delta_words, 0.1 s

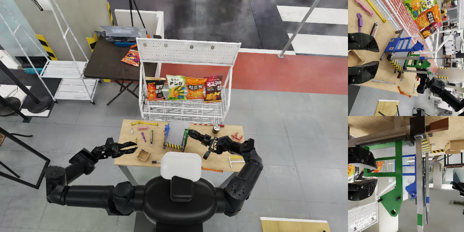R 139 1271 638, -88 0 48, 1 -100 1, 23. L -223 1217 498, 83 42 37, 41 0 -91, 24. Camera 1408, 2 85 52, 100 -3 0

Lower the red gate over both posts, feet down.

R right 13 up 1 near 7 tipaway 0 open 1
